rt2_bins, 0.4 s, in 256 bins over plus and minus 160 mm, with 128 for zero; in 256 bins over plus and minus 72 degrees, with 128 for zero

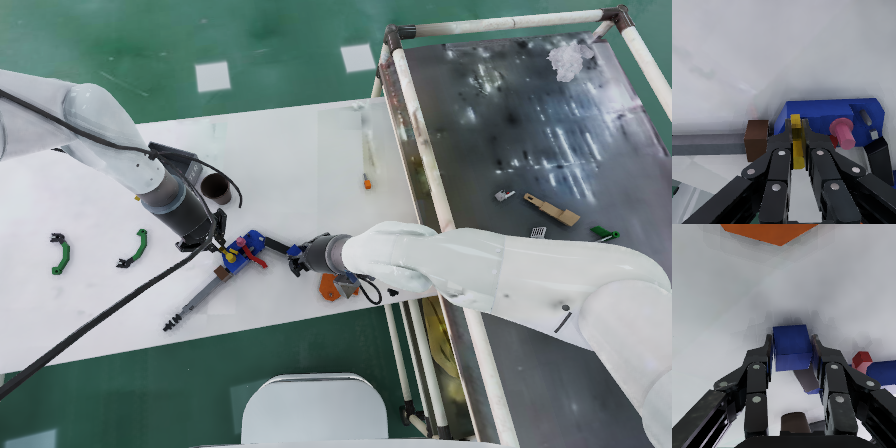R 324 52 20, 22 41 -89, -74 66 12, 31. L 332 227 56, -13 -12 -99, 70 -72 0, 8. Camera 138 0 809, 32 -6 -95, -2 -100 5

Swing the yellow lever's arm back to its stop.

0 128 128 128 128 128 128 191 131 125 128 128 129 108 255
